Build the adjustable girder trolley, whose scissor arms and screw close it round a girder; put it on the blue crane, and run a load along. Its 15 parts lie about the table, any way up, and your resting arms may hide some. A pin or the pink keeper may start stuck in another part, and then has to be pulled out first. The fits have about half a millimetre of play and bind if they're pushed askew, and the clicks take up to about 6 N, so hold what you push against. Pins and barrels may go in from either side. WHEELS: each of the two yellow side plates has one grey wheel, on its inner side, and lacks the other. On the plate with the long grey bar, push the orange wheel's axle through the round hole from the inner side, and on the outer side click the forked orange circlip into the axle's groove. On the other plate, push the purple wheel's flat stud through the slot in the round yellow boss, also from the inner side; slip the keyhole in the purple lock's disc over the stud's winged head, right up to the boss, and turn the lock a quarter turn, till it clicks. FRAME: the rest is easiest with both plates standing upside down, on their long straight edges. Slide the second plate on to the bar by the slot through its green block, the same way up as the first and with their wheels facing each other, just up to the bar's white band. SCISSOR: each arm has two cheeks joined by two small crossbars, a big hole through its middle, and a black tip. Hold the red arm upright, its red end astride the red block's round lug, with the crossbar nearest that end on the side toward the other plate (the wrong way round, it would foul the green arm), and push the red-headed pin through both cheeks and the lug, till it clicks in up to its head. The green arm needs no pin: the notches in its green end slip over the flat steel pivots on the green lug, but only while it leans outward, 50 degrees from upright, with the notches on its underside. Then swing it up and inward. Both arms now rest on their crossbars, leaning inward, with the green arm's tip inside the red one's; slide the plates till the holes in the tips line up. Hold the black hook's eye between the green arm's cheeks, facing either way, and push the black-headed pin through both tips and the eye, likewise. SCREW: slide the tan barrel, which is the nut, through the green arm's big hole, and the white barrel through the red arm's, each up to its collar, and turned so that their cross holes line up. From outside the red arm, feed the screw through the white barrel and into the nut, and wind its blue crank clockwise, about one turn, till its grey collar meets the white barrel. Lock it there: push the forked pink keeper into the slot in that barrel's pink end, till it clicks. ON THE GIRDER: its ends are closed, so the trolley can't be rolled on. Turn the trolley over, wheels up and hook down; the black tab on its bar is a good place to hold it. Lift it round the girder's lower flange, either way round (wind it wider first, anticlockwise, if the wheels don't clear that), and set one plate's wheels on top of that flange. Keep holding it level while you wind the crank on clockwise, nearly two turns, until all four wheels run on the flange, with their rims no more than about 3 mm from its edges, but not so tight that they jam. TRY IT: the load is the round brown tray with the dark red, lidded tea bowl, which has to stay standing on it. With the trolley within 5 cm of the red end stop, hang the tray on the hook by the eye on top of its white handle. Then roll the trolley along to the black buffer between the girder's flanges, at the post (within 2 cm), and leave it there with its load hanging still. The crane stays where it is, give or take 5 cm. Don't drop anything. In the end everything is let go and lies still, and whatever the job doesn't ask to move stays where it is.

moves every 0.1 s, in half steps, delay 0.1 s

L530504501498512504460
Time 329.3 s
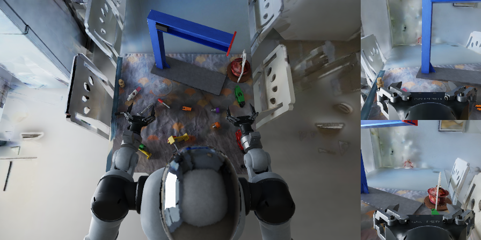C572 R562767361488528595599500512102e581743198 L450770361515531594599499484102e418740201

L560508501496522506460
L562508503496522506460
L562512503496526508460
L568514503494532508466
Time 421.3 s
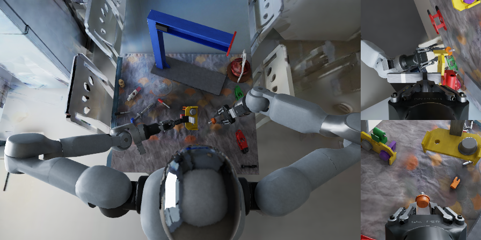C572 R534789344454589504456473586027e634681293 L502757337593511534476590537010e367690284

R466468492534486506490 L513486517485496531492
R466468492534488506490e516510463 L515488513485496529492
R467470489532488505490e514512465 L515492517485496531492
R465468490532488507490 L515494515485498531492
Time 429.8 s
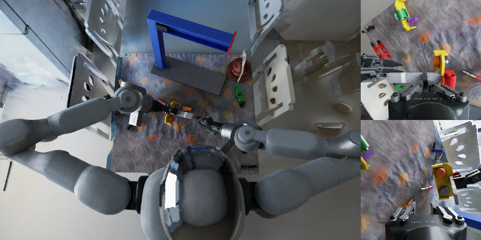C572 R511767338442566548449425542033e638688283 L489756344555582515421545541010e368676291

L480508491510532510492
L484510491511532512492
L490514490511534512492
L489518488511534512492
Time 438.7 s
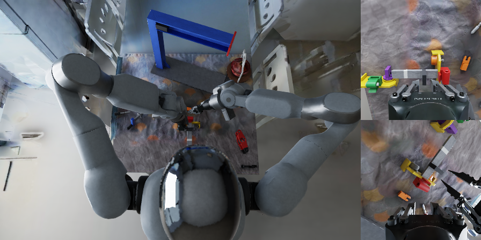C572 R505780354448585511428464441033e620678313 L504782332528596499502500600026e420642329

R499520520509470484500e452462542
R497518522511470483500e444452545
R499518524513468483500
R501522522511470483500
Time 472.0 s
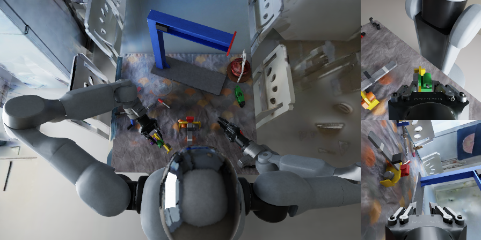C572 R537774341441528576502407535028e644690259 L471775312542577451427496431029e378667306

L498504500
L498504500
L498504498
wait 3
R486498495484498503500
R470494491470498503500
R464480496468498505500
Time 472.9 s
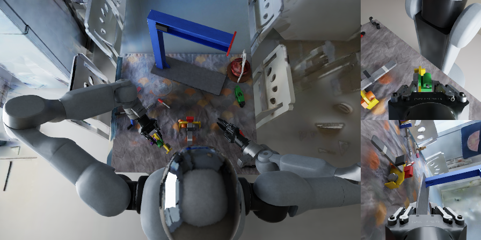C572 R536776340441535573502410544028e644689259 L471776312542577451427496431029e378667306

R464484494468496505500
R470488497468496505500
R472490497468498505500
R474492499468498503500
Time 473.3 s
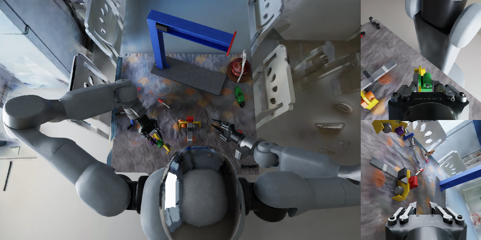C572 R530775338438550560504425566028e644687258 L471776312542577451427496431029e378667306

R470494497466496504500
R472496501468496503500
R474498503468498503500
R476502503468498503500
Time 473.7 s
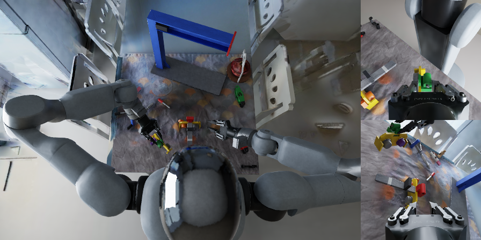C572 R524776336435563543504446584028e644688263 L471776312542577451427496431029e378667306

R476504503468498503500
R478508503468498503500
R476508503468498503500e486530541
R476512503468498503500e482534543
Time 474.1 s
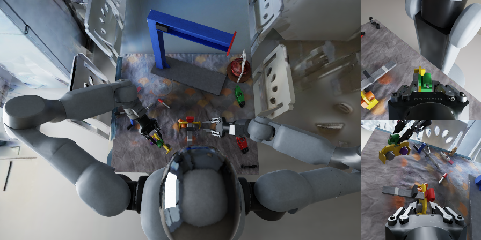C572 R519778334433570524504470595028e642691271 L471776312542577451427496431029e378667306

R476514501470498503500
R486512503480500501500
R490510506488500501500
R490510500488500501500
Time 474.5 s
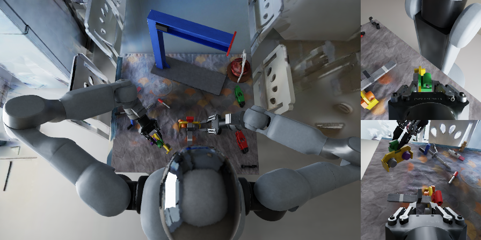C572 R514780333431571510503489599028e638696279 L471776312542577451427496431029e378667306

R490510500490500500500
R490508502490500500500
R490510502490500500500
R490508502490500500500
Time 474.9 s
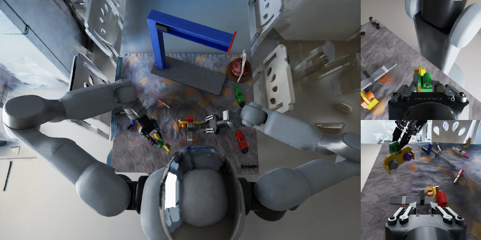C572 R512782332430572504502497600028e637698283 L471776312542577451427496431029e378667306

R494506500492500500500
R498502504
hold
hold
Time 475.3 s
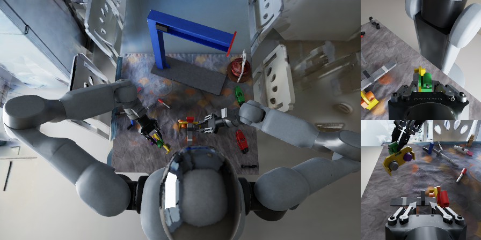C572 R511783332430571500502502600028e635700285 L471776312542577451427496431029e378667306

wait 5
R488514501
R476524501
R476528495
R488518495
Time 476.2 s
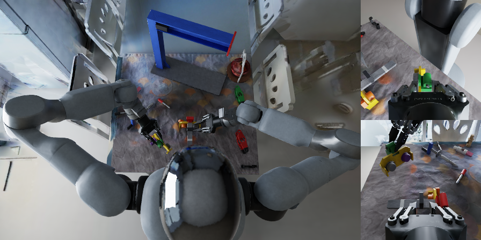C572 R508786333430571501502501600028e634702287 L471776312542577451427496431029e378667306

R492516496
R490516498
R488516495
R490516496
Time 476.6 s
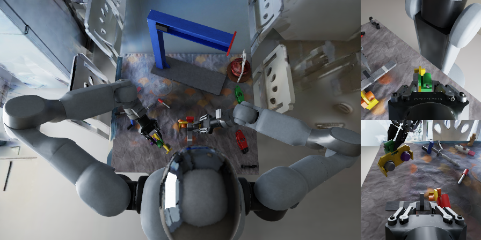C572 R505788333430571501502501600028e632704289 L471776312542577451427496431029e378667306

R490516496
R494512496
R496510496
R496510496
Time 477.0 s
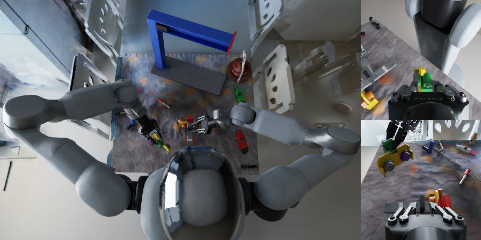C572 R503790333430571501502501600028e631705291 L471776312542577451427496431029e378667306

R496508496500500500472
R500506496500500500472
R502506496500500500483
R500504496500498500491
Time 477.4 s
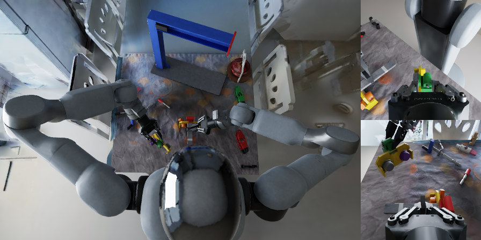C572 R503791333430571501502501600010e630706291 L471776312542577451427496431029e378667306

R502504496500500500491
R502504496500500500491
R502504496
R502504496
R502504496
R502504496
R502504496
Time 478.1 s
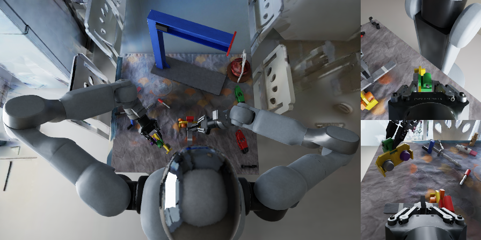C572 R503791333430571501502501600010e630706291 L471776312542577451427496431029e377667305

R502504496
R502504496
R502504498
R502504498
R500504498
hold
R502504498
R502502498
hold
R500488498 L500494502502484498490
R500474496 L502490502504468498490
R498476500 L505488488504464496490
R494482506 L515484477506466496490
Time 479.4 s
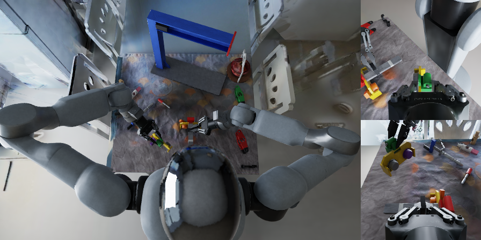C572 R503790332430572500502502600010e631705290 L471775313550577460439498421029e372668297

R494488508 L521484469504468496490
R494488508 L526484465504468494490
R496490504 L530488461504466496490e470532403
R496492504 L534486458502466496490
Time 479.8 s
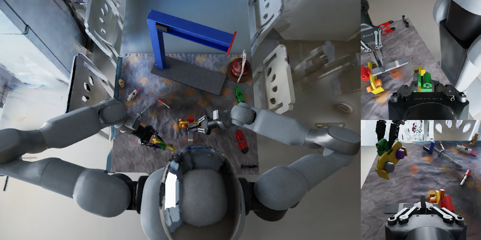C572 R503789332430572500502502600010e631705290 L474773308560577477462502408029e364672279

R496492504 L544488454500468496490
R496492504 L550494452500468496490
R496492506 L560504451498472496490
R496492506 L566512459496478496490
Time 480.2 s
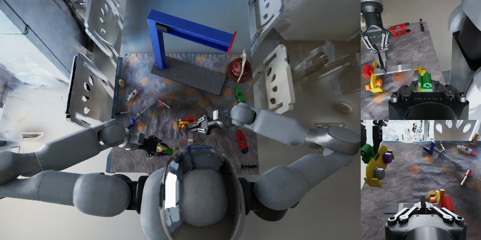C572 R503789332430572500502502600010e631705290 L483772301565576495487504401029e361677266

R496494506 L556516465494484496490
R496494504 L549528484494490496490
R496494504 L550540502496496498490
R496494504 L545544512498498498490e536528596
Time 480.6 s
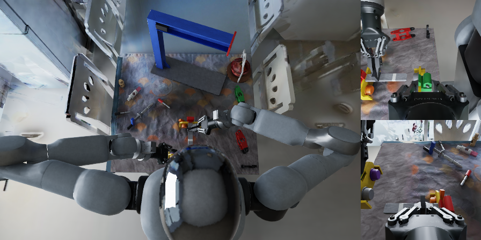C572 R503789332430572500502502600010e631705290 L495776296568574500498501400029e364677280

R496494504 L527528511e520528545
R496494504 L517522515
R496494504 L519522521
R498496502 L517524521
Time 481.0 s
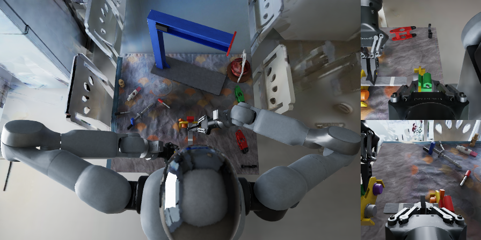C572 R503788332430571501502501600010e631705290 L501782298568573500499500400029e370681294

L513520517500500498490
L511514516
L507512514
L509510512
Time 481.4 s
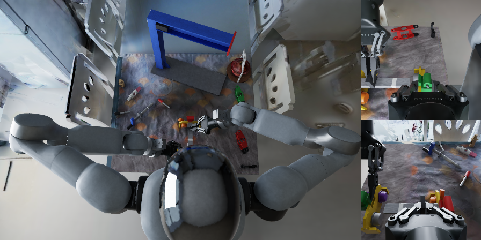C572 R503788333430571501502501600010e631705291 L504786301569572499499500400029e373683300

Re500492506 L509510512
Re500490506 L509510512
L507510512
L504506508
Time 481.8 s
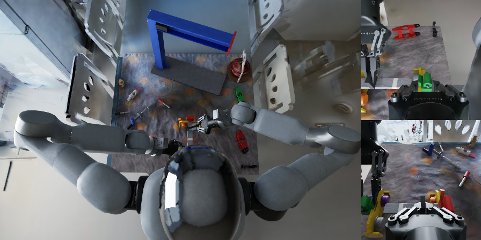C572 R503788333430571501502501600010e631704291 L505788303569572499499500400029e375684302

L502500506
L502498504
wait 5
R500504500 L500506504
R500508500 L500510508
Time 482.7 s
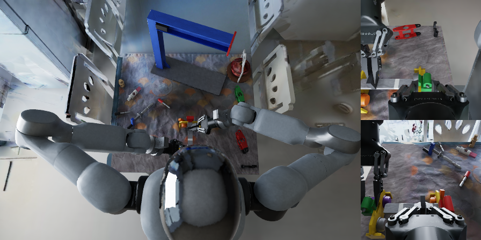C572 R503788333430571501502501600010e631704291 L506789303569572499499500400029e376685303

R500514502 L498512510
R502518502 L498512510
R502516500 L500512508498502500490
R504510500 L500508504
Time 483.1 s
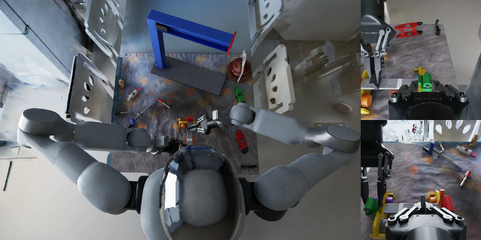C572 R502790333430571501502501600010e631704292 L506791305569572499499500400029e377685304

R502506500
R502504500
R502504500
R502504500
R502504500
R502504500
R502504502
hold
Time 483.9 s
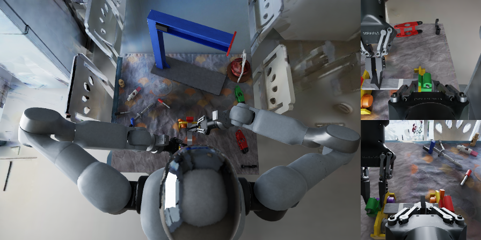C572 R502790333430571501502501600010e630705292 L506791306569572498498500400029e377686305

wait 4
L500502502
L500502504
L500502508
L502500508
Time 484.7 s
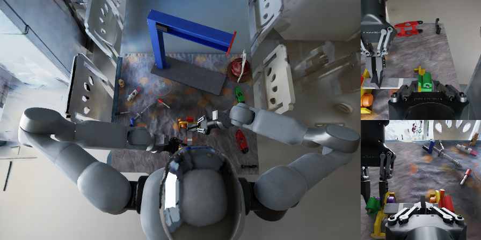C572 R502791333430571501502501600010e630705292 L506792306569572498498499400029e377686305

L503500512
L501500514
L501500516
L501500516
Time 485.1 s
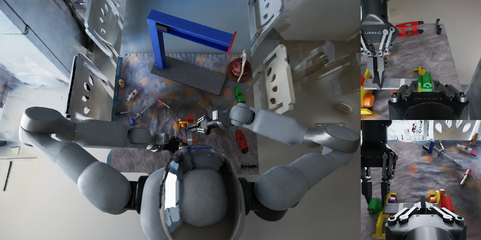C572 R502791333430571501502501600010e630705292 L506792307569572498498499400029e378686306

L501500514
L498500510
L498500508
L500500508
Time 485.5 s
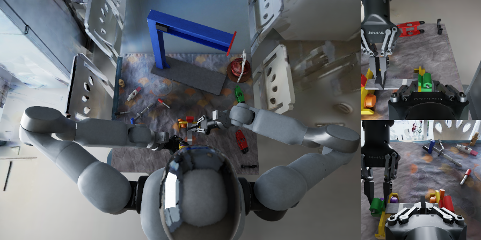C572 R502791333430571501502501600010e630705292 L506792308569572498498499400029e378685306

L500500508
L498500508
L498500508
L500500508
L500500508
L498500508
L498500508
L500500508
L500500508
L498500508
L499500518
L499500526
L499500530
L500502534506496502490
L500502538506496502490
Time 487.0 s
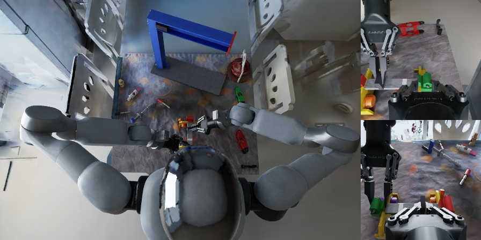C572 R503791333430571501502501600010e630705292 L506792309569572496497497400029e378685307

R500500496 L500502542506496502490
R498500494 L498502544508496502490
R496500490 L496502542508496502490
R496500490 L496502540508496500490
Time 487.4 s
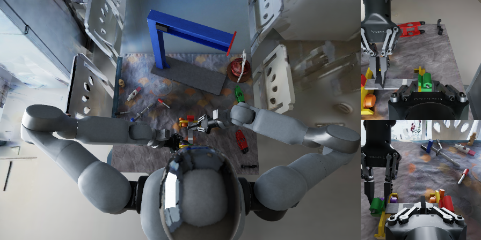C572 R503791334430571502503500600010e631705292 L507792310569572496497497400029e379685307

R496500490 L496502540508496500490
R495500488 L496502540506494502490
R495502484 L496502536506494502490
R495502484 L496502536508496502490
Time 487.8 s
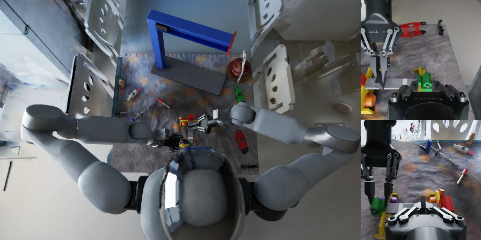C572 R503790335430571503503500600010e631704292 L507792311569572496497497400029e379685307

R495502484 L496502536508496502490
R495502484 L496502536506496502490
R495502484 L496502534506496502490
R495502484 L496502534508496502490
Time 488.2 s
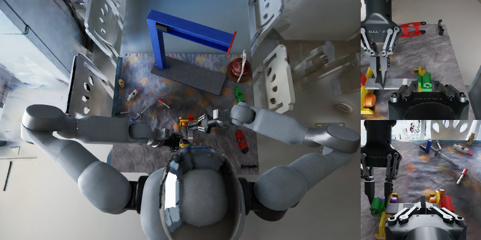C572 R503790335430571503503499600010e631704292 L507792311569572496497497400029e379685307

R495502484 L496502534508496502490
R495502484 L496502534506496502490
R495502482 L496502534506494502490
R495502482 L496502534506494502490
R495502482 L496502534508496502490
